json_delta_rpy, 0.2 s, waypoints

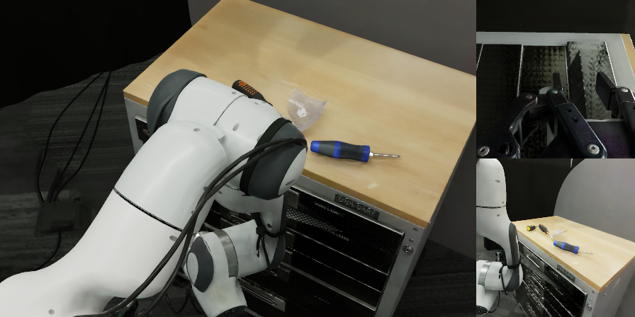R 485 258 -138, 55 84 0, -1 1 100, 41. Camera -143 -313 889, 57 35 -74, 52 -85 0

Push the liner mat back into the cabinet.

{"arm": {"position": {"x": 14.0, "y": -1.9, "z": 5.8}, "rotation": {"roll": -1.2, "pitch": -2.1, "yaw": 1.0}}}
